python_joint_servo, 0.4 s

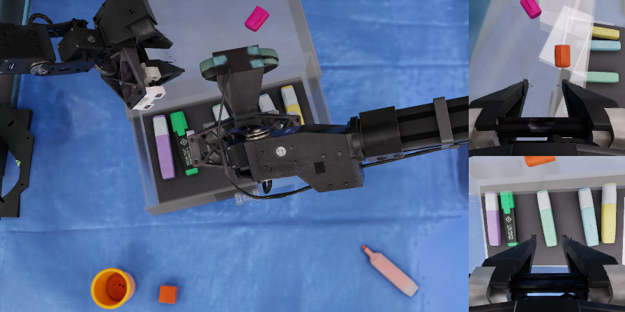R joints 4 26 -3 -27 63 95, 32 20 112, 40 16 -90, 22 -97 -8, 32. L joints 22 -14 52 3 7 -6, 142 122 138, 29 -64 -71, -91 -41 0, 43. Camera -166 1 782, 23 3 -97, 1 -100 -3
right.servo_j([0.078, 0.458, -0.046, -0.468, 1.104, 1.659])
right.gripper.move(0.032)
left.servo_j([0.386, -0.251, 0.904, 0.061, 0.120, -0.097])
left.gripper.move(0.043)

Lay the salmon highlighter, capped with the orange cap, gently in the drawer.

right.servo_j([0.186, 0.314, 0.155, -0.493, 1.056, 1.746])
right.gripper.move(0.033)
left.servo_j([0.351, -0.179, 0.842, 0.195, 0.119, -0.238])
left.gripper.move(0.044)
